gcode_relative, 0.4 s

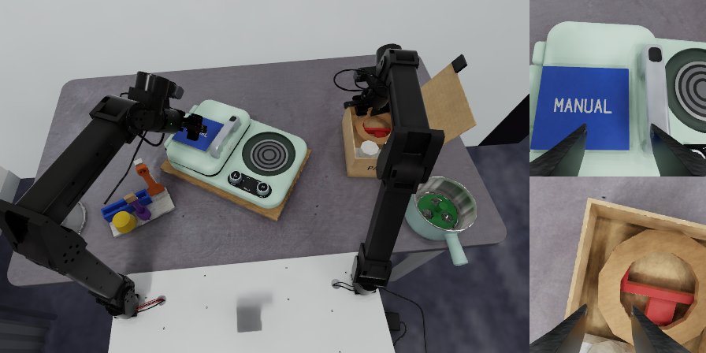R 449 -392 143, 24 0 -97, 5 -100 1, 33. L 386 101 231, 49 -40 -78, -50 -86 12, 49. Camera -146 -44 865, 50 -3 -87, -9 -100 -1

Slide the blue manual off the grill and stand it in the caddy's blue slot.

T1 G91 G1 X-0.2 Y0.6 Z-0.6 A0.2 B0.1 C0.0 S34.4
T2 G91 G1 X21.4 Y5.4 Z-13.1 A3.0 B2.4 C0.0 S55.0
